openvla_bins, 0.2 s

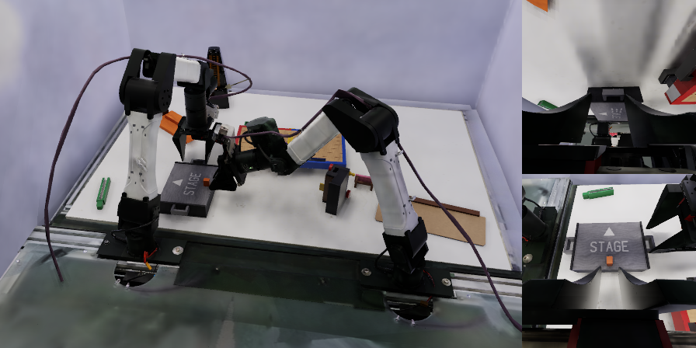R -122 17 1251, -92 19 34, 15 -62 77, 34. L -187 -52 1350, -2 78 63, 98 14 -14, 66. Camera 863, 0 -77 -63

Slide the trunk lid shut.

140 126 124 127 130 128 99 127 113 119 138 114 122 185
